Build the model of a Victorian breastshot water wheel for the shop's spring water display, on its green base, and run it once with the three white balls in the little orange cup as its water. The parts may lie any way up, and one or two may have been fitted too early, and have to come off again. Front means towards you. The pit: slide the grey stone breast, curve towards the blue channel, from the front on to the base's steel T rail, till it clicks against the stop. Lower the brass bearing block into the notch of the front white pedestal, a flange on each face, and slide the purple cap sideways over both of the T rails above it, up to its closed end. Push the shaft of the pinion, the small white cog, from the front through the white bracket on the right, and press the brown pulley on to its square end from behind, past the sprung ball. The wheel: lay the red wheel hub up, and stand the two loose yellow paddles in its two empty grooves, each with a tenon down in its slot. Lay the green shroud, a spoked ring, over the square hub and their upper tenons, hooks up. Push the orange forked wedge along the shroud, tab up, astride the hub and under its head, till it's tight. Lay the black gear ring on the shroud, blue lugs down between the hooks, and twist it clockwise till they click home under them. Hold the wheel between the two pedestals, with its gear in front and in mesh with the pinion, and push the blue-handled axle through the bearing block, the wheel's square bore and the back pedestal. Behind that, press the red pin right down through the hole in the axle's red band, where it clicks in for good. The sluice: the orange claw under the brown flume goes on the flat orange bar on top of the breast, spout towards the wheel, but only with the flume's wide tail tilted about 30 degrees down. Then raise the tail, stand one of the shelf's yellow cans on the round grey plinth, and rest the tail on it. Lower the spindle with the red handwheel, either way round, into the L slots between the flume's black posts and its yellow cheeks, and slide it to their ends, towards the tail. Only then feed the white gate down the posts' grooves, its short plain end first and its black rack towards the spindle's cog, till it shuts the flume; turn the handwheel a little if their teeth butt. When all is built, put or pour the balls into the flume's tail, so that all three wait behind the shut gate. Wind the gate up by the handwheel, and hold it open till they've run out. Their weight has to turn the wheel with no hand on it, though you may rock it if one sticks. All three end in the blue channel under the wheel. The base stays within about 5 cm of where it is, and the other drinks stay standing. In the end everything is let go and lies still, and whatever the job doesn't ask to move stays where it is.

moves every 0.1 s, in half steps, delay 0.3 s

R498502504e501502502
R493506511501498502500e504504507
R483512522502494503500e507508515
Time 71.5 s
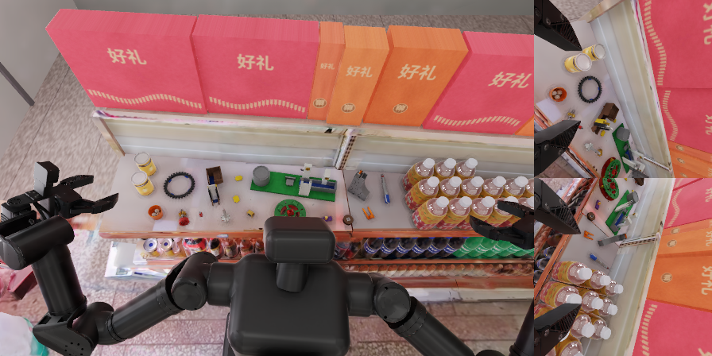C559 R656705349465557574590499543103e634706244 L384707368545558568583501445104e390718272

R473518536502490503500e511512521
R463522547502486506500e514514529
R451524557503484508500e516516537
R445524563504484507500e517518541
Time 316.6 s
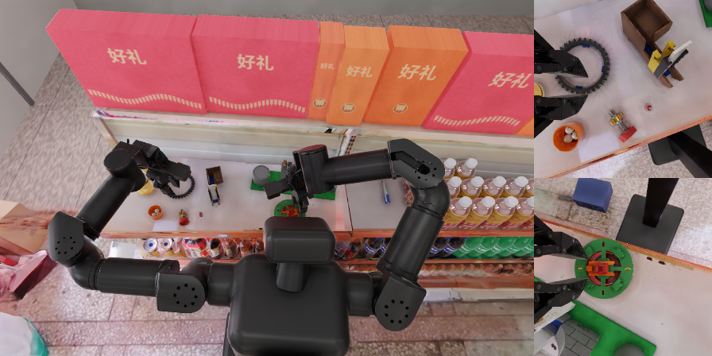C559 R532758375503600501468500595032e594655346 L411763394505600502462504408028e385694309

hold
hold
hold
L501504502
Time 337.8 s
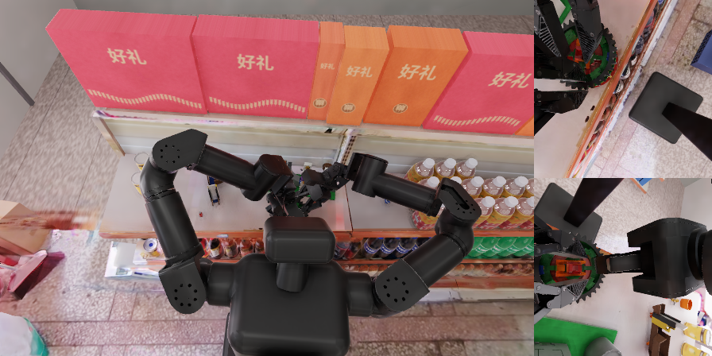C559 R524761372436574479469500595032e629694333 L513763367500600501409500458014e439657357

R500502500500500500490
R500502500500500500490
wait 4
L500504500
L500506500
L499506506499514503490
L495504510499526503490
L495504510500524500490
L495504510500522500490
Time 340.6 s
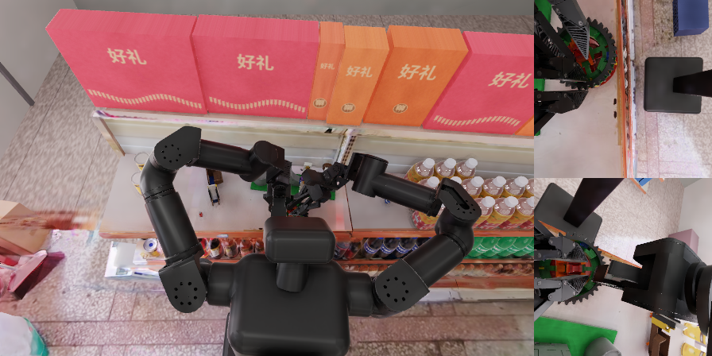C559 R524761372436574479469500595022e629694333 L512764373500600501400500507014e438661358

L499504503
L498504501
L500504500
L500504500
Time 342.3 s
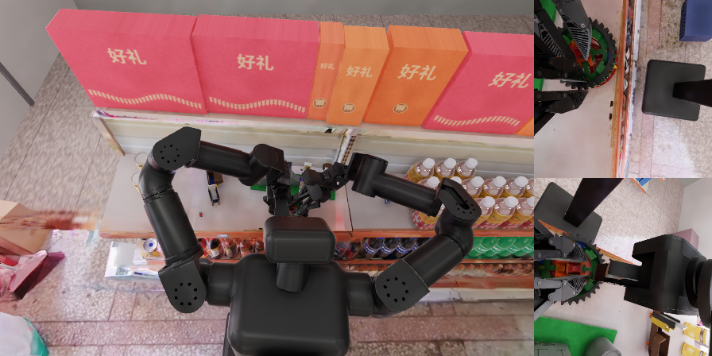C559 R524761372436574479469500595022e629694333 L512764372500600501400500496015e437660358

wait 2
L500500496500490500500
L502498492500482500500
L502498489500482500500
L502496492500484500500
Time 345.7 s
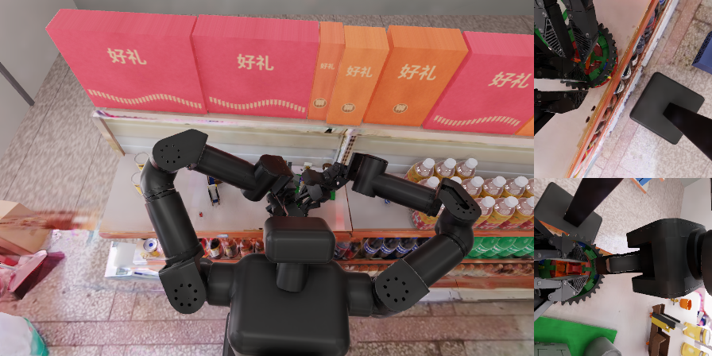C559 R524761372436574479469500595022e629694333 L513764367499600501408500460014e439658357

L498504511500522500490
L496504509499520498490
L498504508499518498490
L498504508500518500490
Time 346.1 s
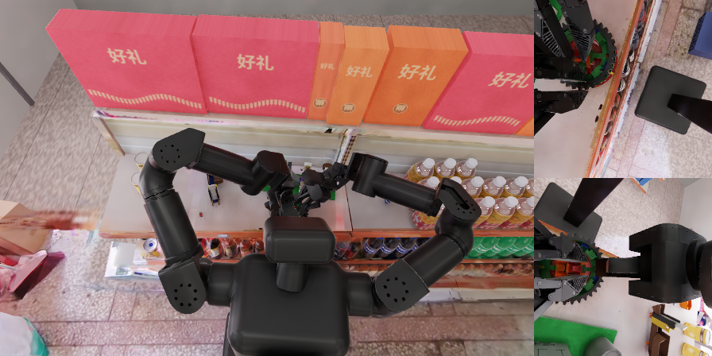C559 R524761372436574479469500595022e629694333 L513764369499600501403499475014e438658357

L498504508498518501490
L500504507498516501490
L500504507500514500490
L499504506500512500490
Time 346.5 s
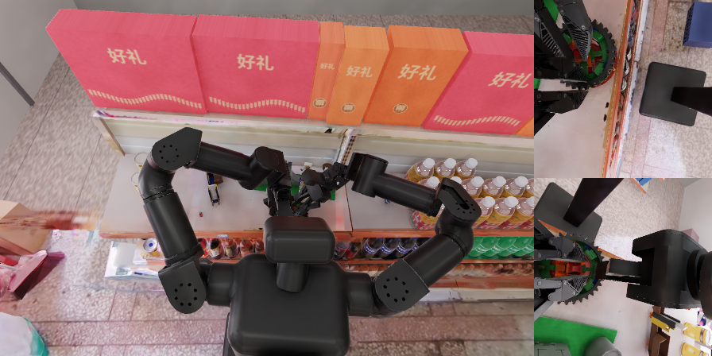C559 R524761372436574479469500595022e629694333 L512764371499600501401499489014e437659357

L499504506500512500490
L499504506500512500490
L499504506500512500490
L500504504498510501490
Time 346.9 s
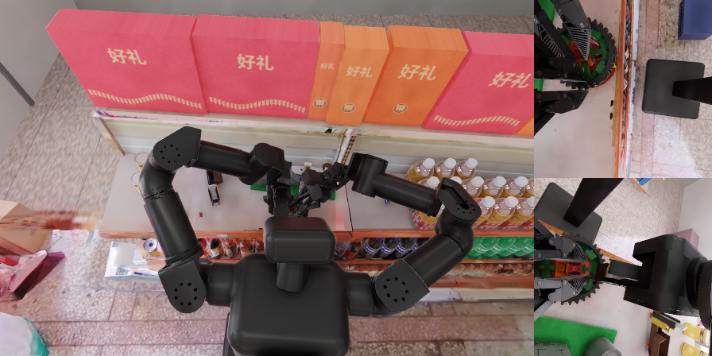C559 R524761372436574479469500595022e629694333 L512764373499600501400499499014e437660358

L500504504498510501490
L500504504501512502490
L500504504501512502490
L500504504500512500490
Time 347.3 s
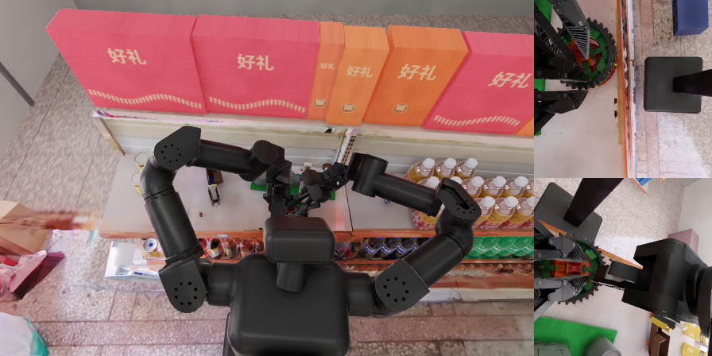C559 R524761372436574479469500595022e629694333 L512764374500600501400500507014e438661358

L500504504500514500490
L500504504500512500490
L501504502
hold
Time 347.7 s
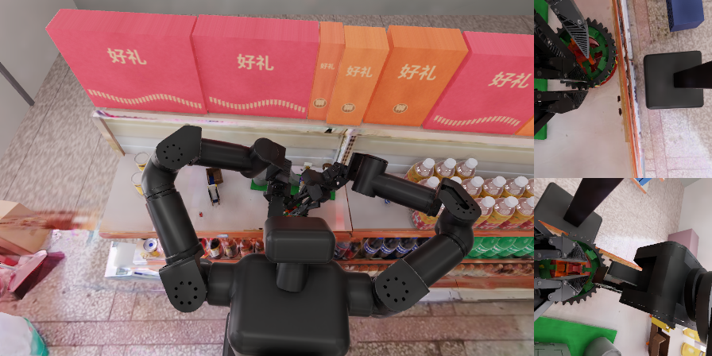C559 R524761372436574479469500595022e629694333 L512764375500600501401499516014e438662359

hold
hold
hold
hold
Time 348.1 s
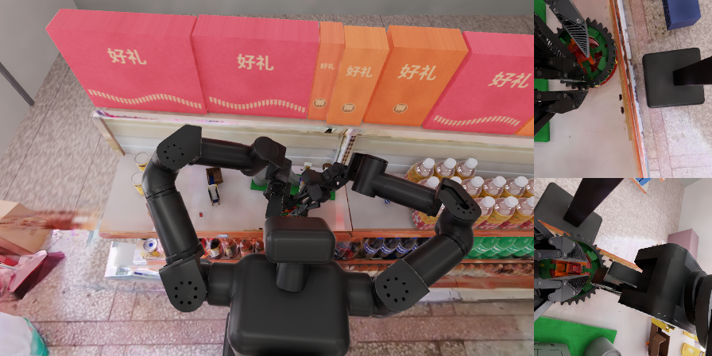C559 R524761372436574479469500595022e629694333 L512764375500600501402500519014e439662359

hold
hold
L500502500
hold
L500502500500500500514
L500502500500500500508
L500502500500500500505
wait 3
L496472500
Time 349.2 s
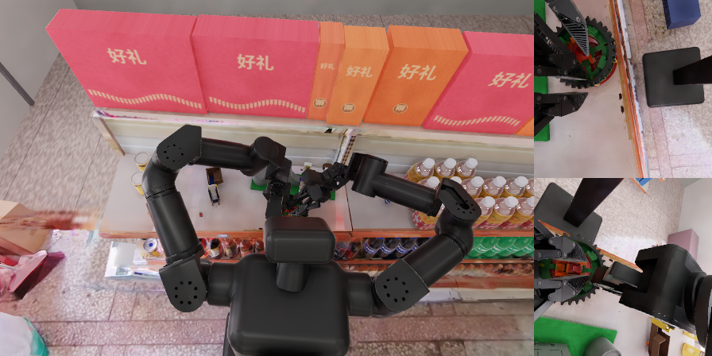C559 R524761372436574479469500595022e629694333 L512764375499600501402499519021e438662359

L491444501
L471418506
L454410510
L446406513
L445406511
L470442509
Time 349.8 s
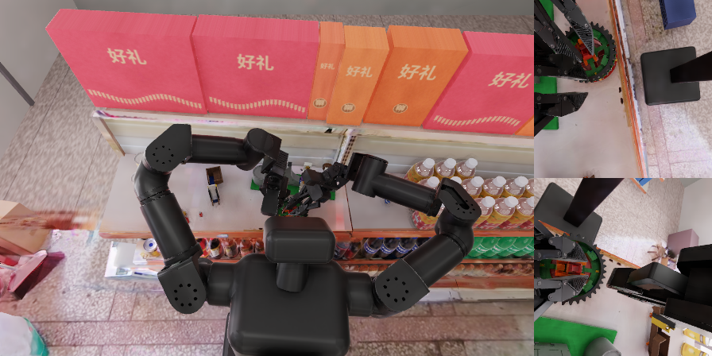C559 R524761372436574479469500595022e629694333 L507752375499600500402499520021e434658355

L494478509
hold
hold
hold
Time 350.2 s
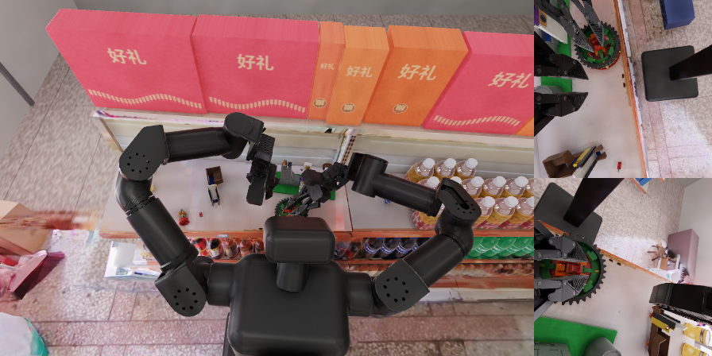C559 R524761372436574479469500595022e629694333 L499739376500600501402499519021e425654349

hold
R502484506501508502490e506494491
R505446523500524504490e518484477
R512402535502540506490e531472459
R522374531506546506490e537464446
R537384510506544501490e537464439
R541410493505534497490e529472444
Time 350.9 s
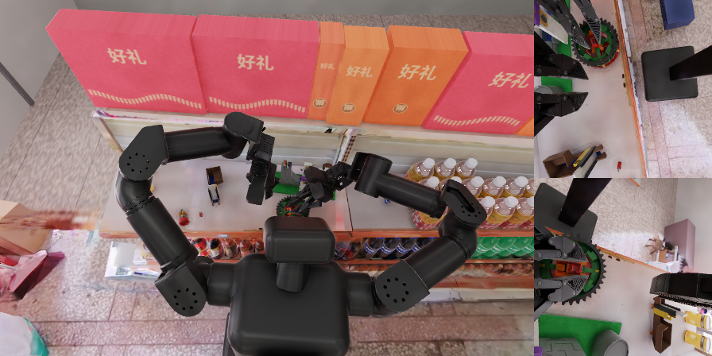C559 R525756374434573486482502598022e632692329 L499738376500600501402500519021e425654349

R529442489505520497490e517482463
R508468497504506500490e507492484
R498484501
R497490502
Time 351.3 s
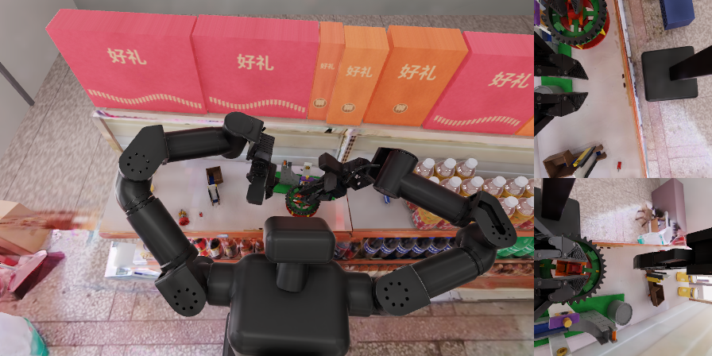C559 R533738375433574506511501599022e638687319 L499738377500600501402500519021e425654349

R497490502
R495490503
R495490503
R497490502
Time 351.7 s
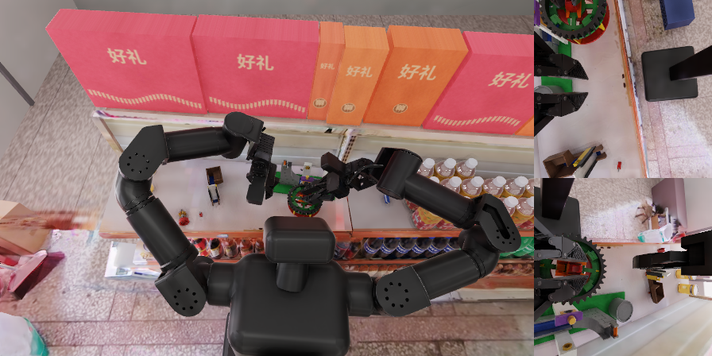C559 R534737375434575507512501599022e639686318 L499738377500600501402500519021e425654349

R497490502
R495490503
R495490503
R495490503
R497490502
R497490502
R497492502
R497492502
R497492502
R497492502
R497492502
R498494501
R498496501
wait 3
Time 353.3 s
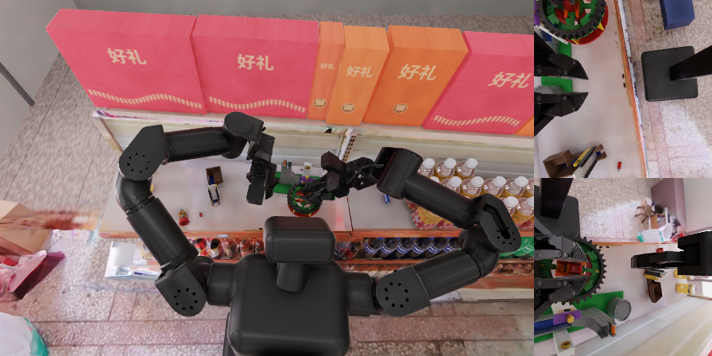C559 R534736375434574508512500599022e639686318 L499738377500600501402500519021e425655349

L506502494499502498500e499506503
L519504478493510493500e496522512
L534506457486518485500e492546524
L546506445482524478500e486568530
L548502437477528472500e483586532
L543498440477528467500e480600529
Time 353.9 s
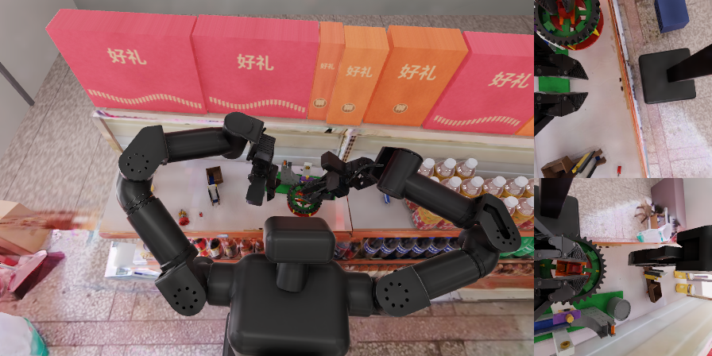C559 R533735375433574508512500599022e639686318 L502738373504600498403504524021e424658350

L532494449479526466500e476606522
L521490458480522465500e474608512
L509490469483516466500e472602501
L497494481488510470500e472592489
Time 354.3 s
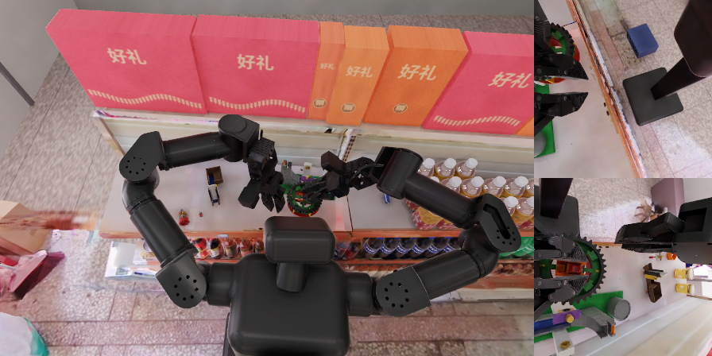C559 R533735375433574508512500599022e639686318 L511736361522596481413528541021e420674355

L491498489491506475500e475578487
L490502495493504481500e481558486
L492506498495500489500e489536490
L497506499e495516496
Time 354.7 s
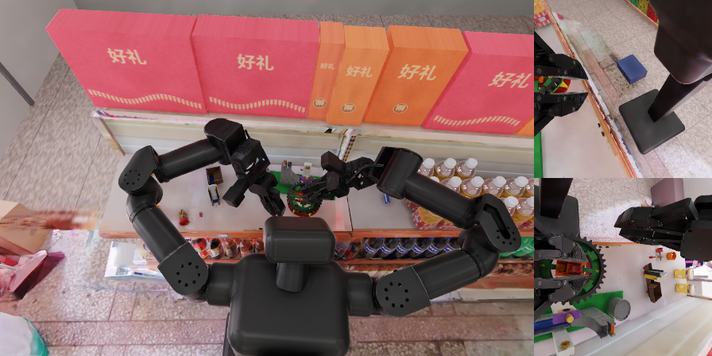C559 R533735375433574508512500599022e639686318 L512733355540586469428550547021e416692355

L500506500
L500504500
hold
hold
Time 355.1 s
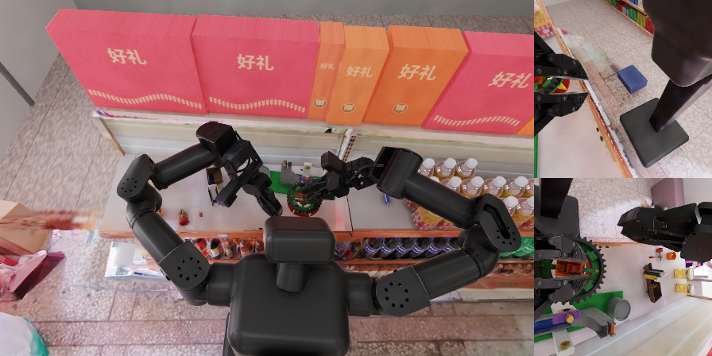C559 R533735375433574508512500599022e639686318 L511733355546582467432557546021e413699354

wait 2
L503504501e503502501
L511502495498500497500e503510501
L520502487495502489500e503522501
L530504481494502483500e503536498
L536502478491500478500e503548493
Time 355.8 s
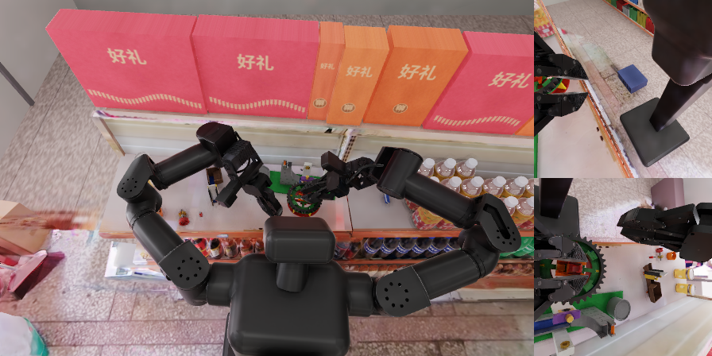C559 R533735375433574508512500599022e639686318 L511733355546582467432557546021e413699353

L541500472488500474500e502558489
L543498471486498471500e502566485
L546494471484496467500e502572477
L543490475484494463500e502578470
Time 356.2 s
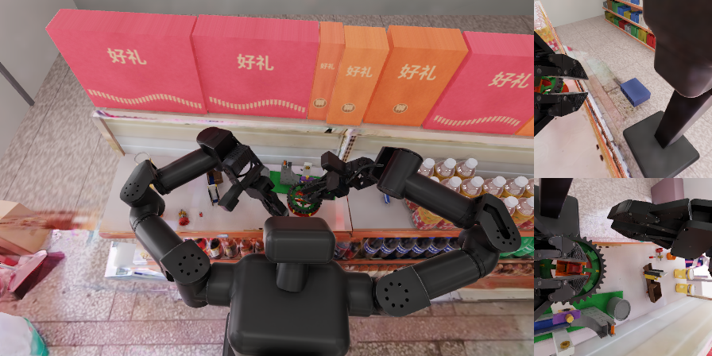C559 R533735375433574508512500599022e639686318 L518733352557573463441568543021e413707352

L538486478483492461500e500582462
L532484482482490460500e498582452
L524484490482486460500e497582443
L515484498483484461500e496580434
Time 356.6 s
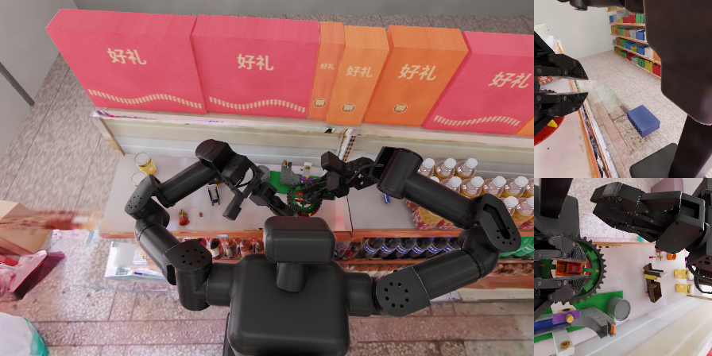C559 R533735375433574508512500599022e639686318 L527730347575553460459584535021e413720347

L507488503484482463500e495574425
L496492509483478466500e494568416
L487498513484476467500e492560408
L479504516486476471500e491550407
